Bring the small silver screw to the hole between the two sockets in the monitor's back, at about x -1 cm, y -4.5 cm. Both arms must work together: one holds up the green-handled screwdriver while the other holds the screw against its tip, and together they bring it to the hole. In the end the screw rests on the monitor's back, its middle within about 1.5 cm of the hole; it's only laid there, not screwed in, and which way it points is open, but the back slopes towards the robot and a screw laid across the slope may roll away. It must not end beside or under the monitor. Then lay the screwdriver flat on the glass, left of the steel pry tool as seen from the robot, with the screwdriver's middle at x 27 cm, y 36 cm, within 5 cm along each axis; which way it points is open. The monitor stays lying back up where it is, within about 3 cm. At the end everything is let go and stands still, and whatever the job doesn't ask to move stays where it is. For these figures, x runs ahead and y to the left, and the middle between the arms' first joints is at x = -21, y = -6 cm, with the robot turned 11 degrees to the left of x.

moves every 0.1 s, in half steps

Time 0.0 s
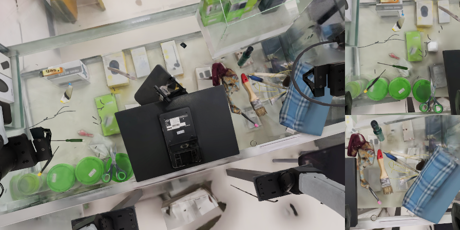C579 R594634301491590543598500520098 L420630263488587547598501522098

L505512503498508502500
L511524506495516503500
L518546510491530506490
L527554518490542510490
L530560521489550512487
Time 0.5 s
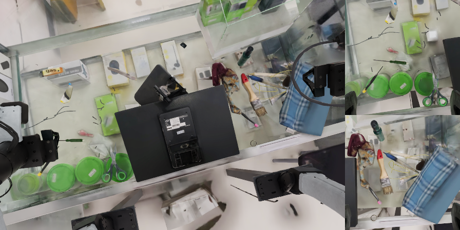C579 R594634301491590543598500520098 L423639263493591541600503509087

L532558523491554513493
L530560524491556513489
L529562526491558513493
L531564529489558512489
L533568529488558510493
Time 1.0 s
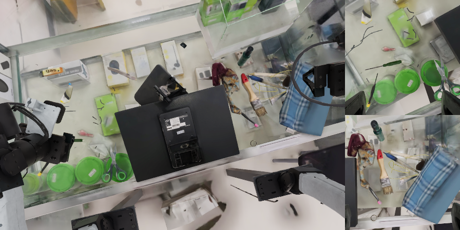C579 R594634301491590543598500520098 L429652266500594533596508475070

L531568527488558510490
L530568524488558510493
L530568524490558510489
L530570524487556512493
L530572522487556512490
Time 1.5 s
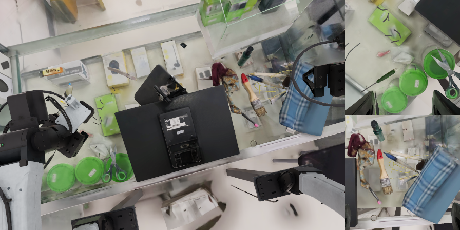C579 R594634301491590543598500520098 L436666270505597522581508443054

L528572522487556512493
L529572520487556512489
L527572520485556511492
L529572518485556511489
L525568515486554509493
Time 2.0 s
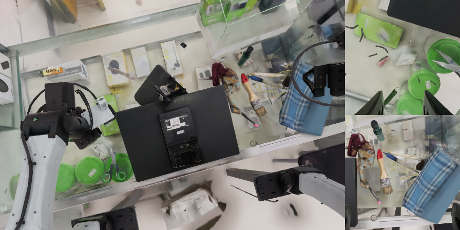C579 R594634301491590543598500520098 L441681274504599510557506418037

L519550508488540508500
L515542507491534506493
L513536505491530506493
L516538501491528506500
L515536499489526504500
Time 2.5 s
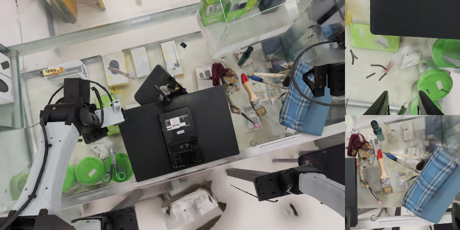C579 R594634301491590543598500520098 L444688277502600505539504408028

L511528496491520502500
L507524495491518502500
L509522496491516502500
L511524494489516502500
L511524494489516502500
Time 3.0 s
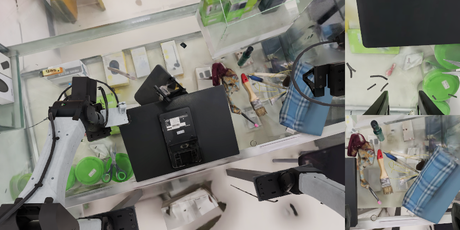C579 R594634301491590543598500520098 L446692278500600503530502405028

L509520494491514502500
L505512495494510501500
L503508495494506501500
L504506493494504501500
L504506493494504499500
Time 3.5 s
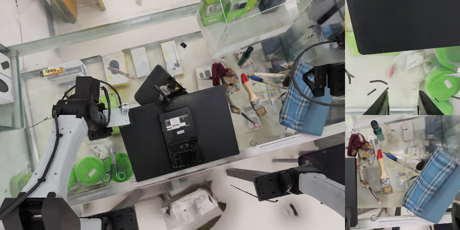C579 R594634301491590543598500520098 L446693278499600502526502404028

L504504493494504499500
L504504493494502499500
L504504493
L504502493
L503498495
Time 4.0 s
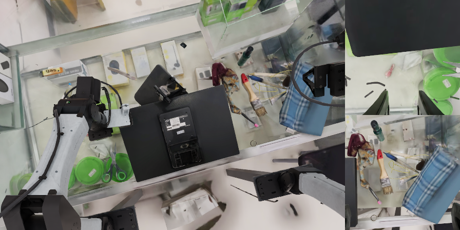C579 R594634301491590543598500520098 L446694277499600500526500403028

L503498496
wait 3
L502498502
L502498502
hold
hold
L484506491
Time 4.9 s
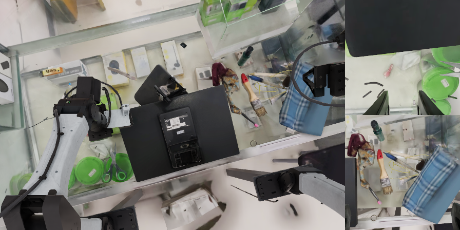C579 R594634301491590543598500520098 L446694277500600499525499403028

L463514480500498500500
L443524468500496500500
L431526459502494500500
L448514473506496501500
L457510483508500502500
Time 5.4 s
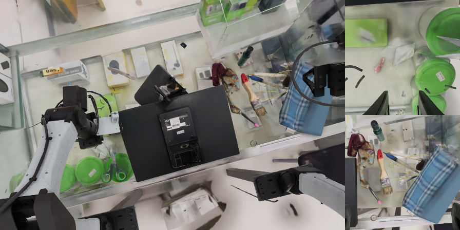C579 R594634301491590543598500520098 L438699271500600496528496404028

L462512488508500502500
L459516481506498501500
L468520485
L483520494506500501500
L490518498508502502500
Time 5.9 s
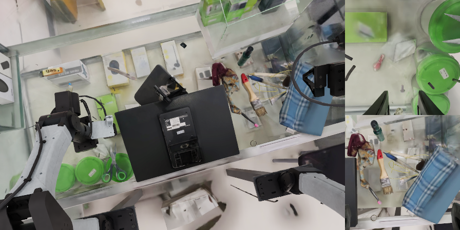C579 R594634301491590543598500520098 L433703269500600497528497404028

L492514498
L493512496
L493510496
L493512494
L494516491
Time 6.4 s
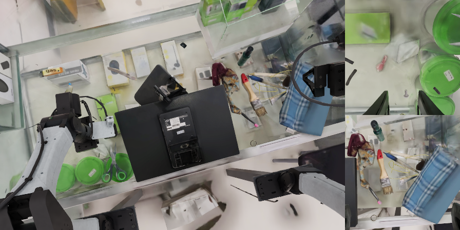C579 R594634301491590543598500520098 L433704270500600499527499404028

L494516491
L494518491
L494518491
L494520489
L494518489
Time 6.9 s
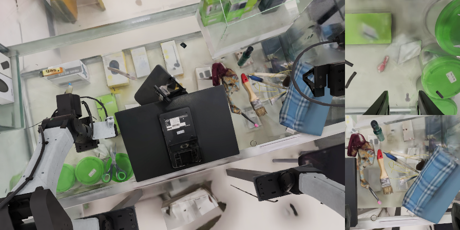C579 R594634301491590543598500520098 L433705270500600501527501404028

L494516489
L494514489
L494512489
L495512487
L494510489
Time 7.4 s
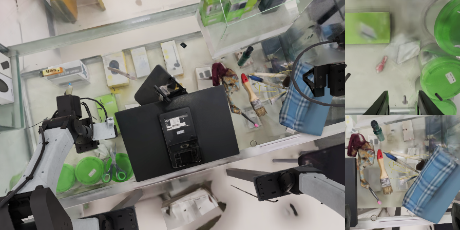C579 R594634301491590543598500520098 L433707269500600500528500404028

L497506493
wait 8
L498502498
L498502498
L498506498
L498508498
L498508498
L499508496
L499508496
L499508496
L499508496
L499508496
L499508496
L499508496
L499508496
L499508496
L499508496
L499508496
L499508494
L500504498
L500500500
L500500500496498501477
L500500502498498502477
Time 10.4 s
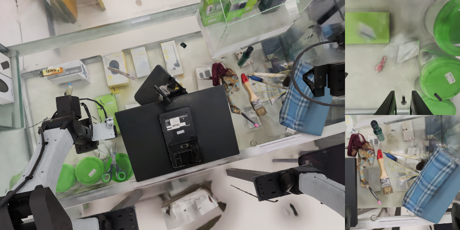C579 R594634301491590543598500520098 L433707269500600500528500404010

L500500502498498502489
hold
hold
hold
hold
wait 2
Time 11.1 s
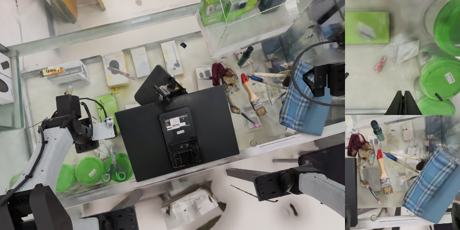C579 R594634301491590543598500520098 L433707269500600499529499404004

hold
hold
hold
L502474500
L504450501
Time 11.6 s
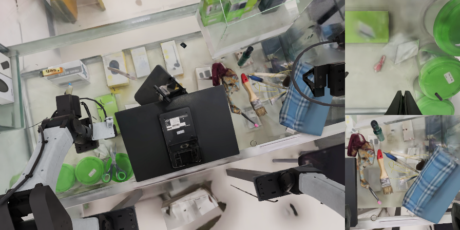C579 R594634301491590543598500520098 L432706269500600498529498404004

L520438500502490500500
L536432503504478501500
L557432501508464502500
L567432501508452502500
L571434502510444502500
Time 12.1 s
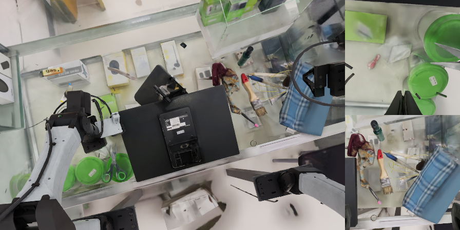C579 R594634301491590543598500520098 L441699268498600496543498410004

L573436503510440502500
L573438503510436502500
L571436502510436502500
L571436504512434502500
L571436502512434502500
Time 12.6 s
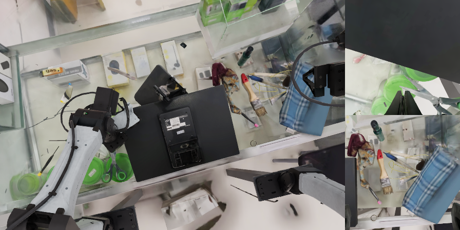C579 R594634301491590543598500520098 L456693269496600497570501429004

L571438500512434502500
L571442500512434502500
L569450500512434502500
L571458500510434502500
L572470498508434502500
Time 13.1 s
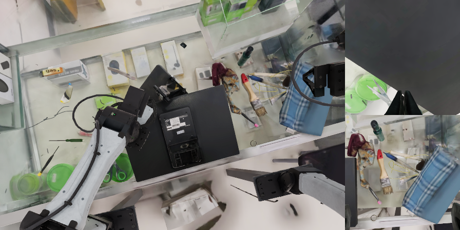C579 R594634301491590543598500520098 L472686269494600500590505457004

L574478499508434500500
L574482499510434500500
L573482501512434500500
L575482503512434500500
L575482505512436500500
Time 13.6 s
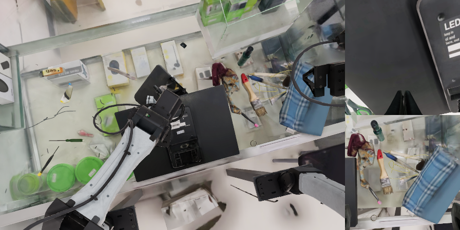C579 R594634301491590543598500520098 L488686268492600500599508492004

L575482505512436500500
L575482503512436500500
L573482501512436500500
L573482501512436500500
L571482500512436502500
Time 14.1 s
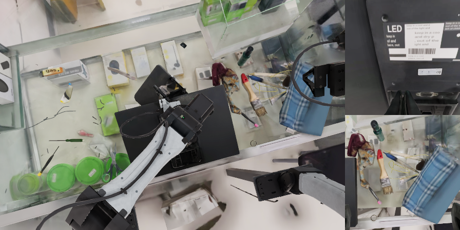C579 R594634301491590543598500520098 L505687269491600502596508527004

L569482500512436502500
L567484500510436502500
L564484497510436502500
L562488498509438504500
L558492496509438504500
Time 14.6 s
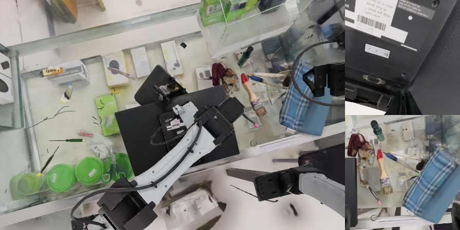C579 R594634301491590543598500520098 L521688269490599504580506560004

L557502493510438502500
L551510492510442502500
L534504495508456502500
L527506497508458502500
L520504500510460500500
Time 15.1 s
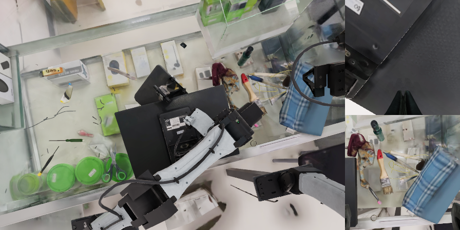C579 R594634301491590543598500520098 L531693269488599504559504581004

L514498501508468500500
L511502498505480503500
L512502502503488505500
L510504502501494506500
L502502498499496506500
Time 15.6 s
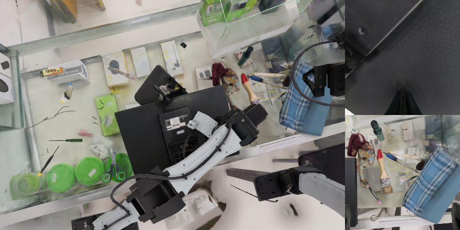C579 R594634301491590543598500520098 L535698269486599504548504587004

L495498493499498506500
L495494495499500506500
L497494495
L495496495
L495500495
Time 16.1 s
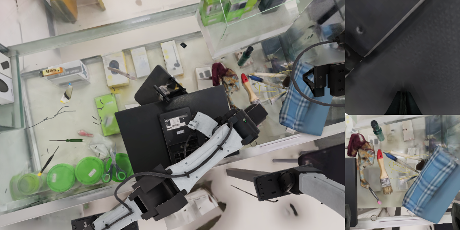C579 R594634301491590543598500520098 L534699269485599502547505588004

L495504495
L495504495
L495504495
L495504495
L495504495
L495504495
L495504495
L497504495
L497504495
L497504495
L495504495
L497504495
L497504495
L495504495
L498500498
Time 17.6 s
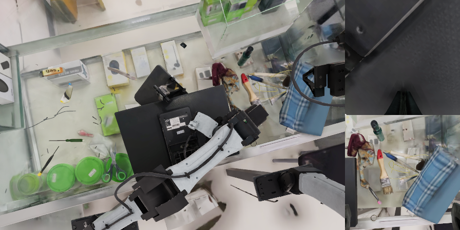C579 R594634301491590543598500520098 L534699269484599503548505588004

L500498502
L500498502498502502510
L500498502498502502510
L502498502500502502507
L505500507
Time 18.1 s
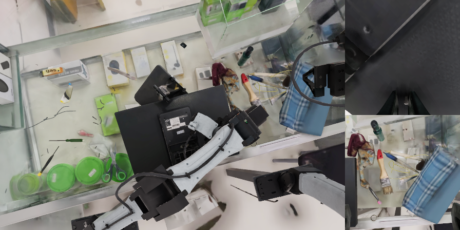C579 R594634301491590543598500520098 L534699268482598502548507588013

L505500507
L504500509
L505500507
L505500507
L505500507
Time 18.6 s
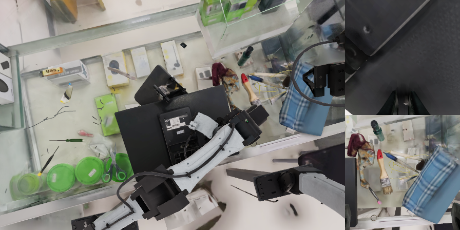C579 R594634301491590543598500520098 L534699268482598502548507588013

L505500507
L505500505
L505500505
L505500505
L503500505
L501498504
L502498502
hold
L502488502
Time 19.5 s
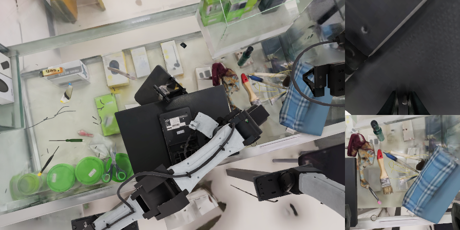C579 R594634301491590543598500520098 L534699269482598502548507587013

L502476502
L500462500498498489500
L494448491493498482500
L467432483490496478517
L446412485489494473517
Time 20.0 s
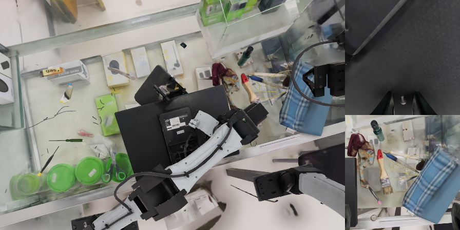C579 R594634301491590543598500520098 L534698270488599503548503587025

L423410488491490482509
L417418495496490491500
L411438488496490501500
L426456481493494505500
R491510494498496500495 L420458482494494509500
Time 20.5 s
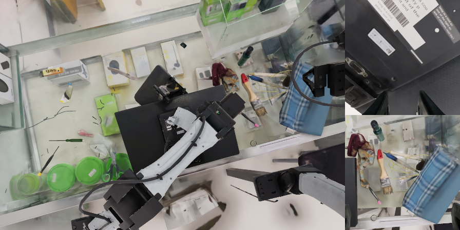C579 R594634301491590543598500520098 L521691272490600502543503590029

R480520490498492500495 L411452484498492512500
R471528484496488497500 L393448482497490514500
R476518489498490498500 L409446483498492510500
R472522486501488496490 L408448483498492512500
R463532482501484496490 L404450480497492514500
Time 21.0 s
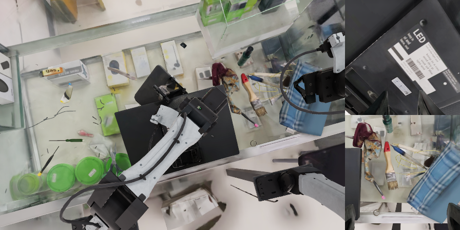C579 R588639298488592538596501529087 L507688274484599502537504593029

R452546474497480495494 L391454476494490517500
R464532485501486496500 L407454475495492515500
R464532486501486496490 L404454470497492516500
R460536486501486496490 L401458463497492516500
R451546478499482496494 L388460461496490518500
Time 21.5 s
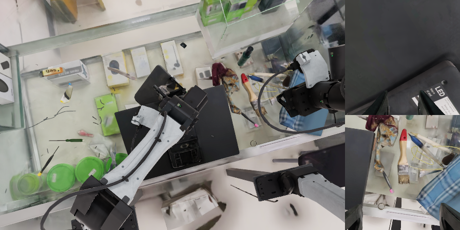C579 R579648292485594531590500543075 L492686273475597501531507595029

R464534485500486498500 L409460467497492514500
R464534486500488498490 L411464465499494514500
R460536486501486496490 L408470459499494514500
R449548479499480496495 L395472452499492516500
R462536484498486498500 L416468462502492513500
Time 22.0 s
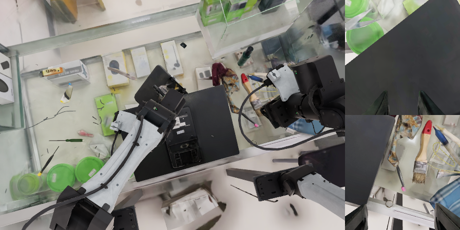C579 R570658287484596525583500555065 L475685270466594500525509596029

R464536486500488498490 L417470465503492513500
R458538485500486498490 L414474462503494513500
R448550477497482495494 L399478457501492516500
R460538486498486498500 L417474465502494513500
R462540488498488498490 L419474465502494513500
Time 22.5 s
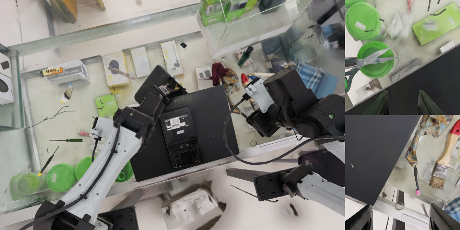C579 R561665282482596520576500565054 L461685267458591501519508598029

R458546487496486497490 L416476462501494515500
R448554477495480495494 L401478455501492516500
R459544483497486495500 L420476461502494513500
R458544485496486497490 L422478462502494513500
R454546484496486497490 L418480463501494515500
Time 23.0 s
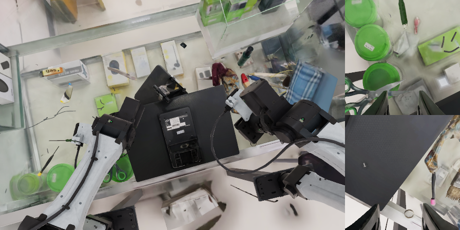C579 R553674277483597514567501574039 L446685263451587501513507599029

R448556477495480495494 L403482456501492516500
R459546481495486497500 L422480462501496515500
R459544481496486497490 L426482464501496515500
R455544481496484499490 L421484467503496517500
R448554473495480497495 L406488462502494519500
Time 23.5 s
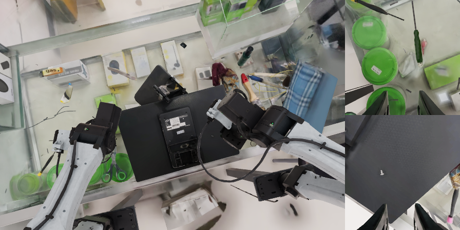C579 R544683273484598509557502582027 L431685260444583499507506600029

R461546480495486497500 L425486466501496515500
R467538483494488499494 L442500494503496517500
R470530486496490499494 L456512515505496517500
R473528484494490499500 L459526520502494519500
R477528483494490499500 L462526515501494516500
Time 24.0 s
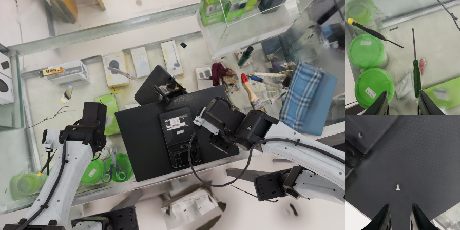C579 R538689270486599505550502587022 L421689263436577499502503600029

R484518489496494499500 L473512505502496513500
R489510492 L481504502502496509500
R495506493 L487504502500496508500
R497506493 L490508500498496508500
R499506494 L492504498499496506500
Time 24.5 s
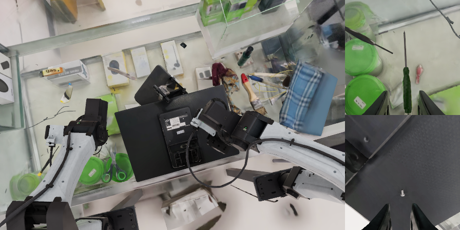C579 R536691269486599505549503587022 L418694266432573499501502600029

R499506494 L494496501501496504500
R499504494 L493494503503496505500
R501504496 L495494505503496505500
L495494503501494504500
L496490499501496504500
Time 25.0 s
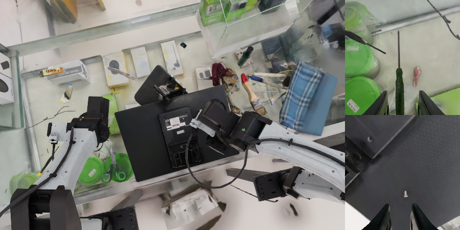C579 R536691269486599504548504588022 L417697269430572499500502600029

L497486495
L498484491
L498484487
L498484487
L498484487
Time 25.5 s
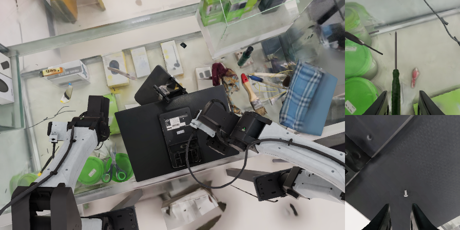C579 R536691268486599503548504588022 L417697269430571499500501600029

L498484487
L498486489
L499486494
L500488498
L500494500
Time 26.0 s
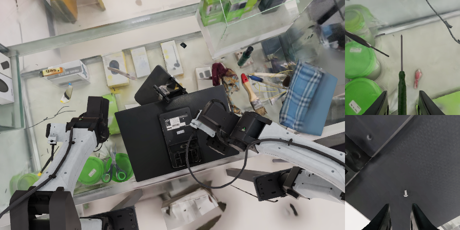C579 R536691268486599503548504588022 L417695268429571498499502600029

hold
hold
hold
R497516505500492500500 L498516502
R494530509502486500500 L496530499
R492530509502486500500 L496532499
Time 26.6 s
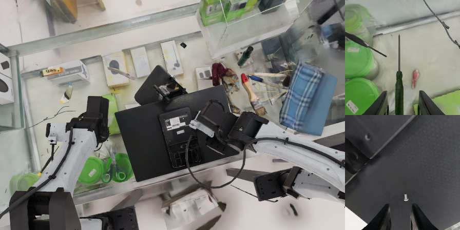C579 R536694268487599502545504589022 L417695268429571500499499600029

R492526509504486503500 L495542493
R490516510503488505500 L493546493
R492512509504490503500 L494546491494500499500
R494512507502492502500 L494542491494500499500
R499510504 L494538491494502499500
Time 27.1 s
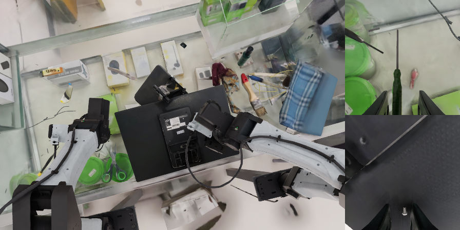C579 R535698269487599503540503592022 L417699269429571501499497600029

R502510500 L496540489492502500500
R504510501 L497540487492502500500
R504508501 L497540487492500500500
R504510499 L496538489492500500500
R504510501 L496532489492500500500
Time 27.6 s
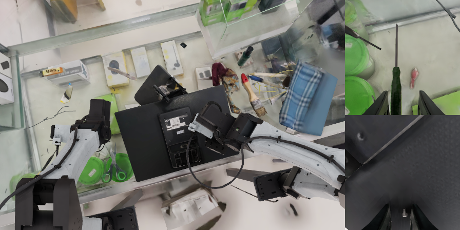C579 R536699269486599503540503592022 L417702269429571501499498600029

R504510501 L497528487492500498500
R504510501 L497522487494500499500
R504510501 L497522487494500499500
R504510501 L497522485492500498500
R504510501 L495522485492500500500
